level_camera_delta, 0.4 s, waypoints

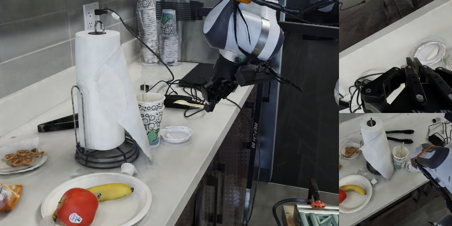R 113 411 1123, -32 92 23, -74 -9 -67, 11. Camera 502, 0 36 93, 100 0 0

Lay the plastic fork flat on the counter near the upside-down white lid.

R510535527508501493489
